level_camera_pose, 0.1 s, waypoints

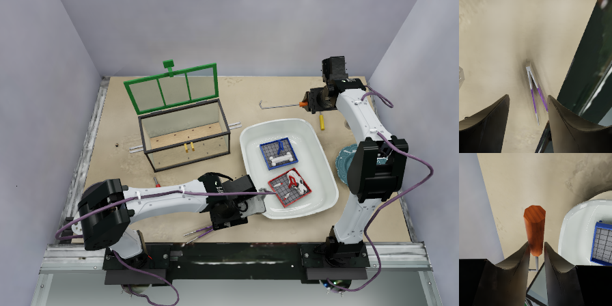R 268 813 628, 3 86 50, 8 50 -86, 16. L -25 909 255, 20 98 5, 19 1 -98, 44. Camera 976, 0 88 47, 100 0 0
R567703407503586550508550414016 L494727314520598505519501402044

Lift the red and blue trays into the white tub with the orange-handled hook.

R568723422492597522468519407000 L491729313517598504519501402044
